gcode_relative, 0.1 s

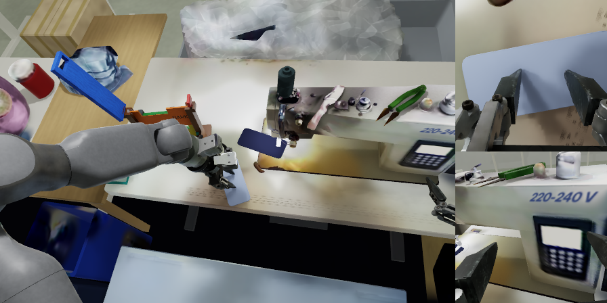R 421 -338 220, 93 24 -27, 25 -97 -1, 88. L 480 150 14, 6 -35 -94, -99 -16 0, 43. Camera 154 -2 870, 44 18 -88, 8 -98 -16

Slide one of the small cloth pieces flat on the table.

T2 G91 G1 X0.1 Y-1.6 Z0.0 A0.0 B0.1 C-4.0 S44.1
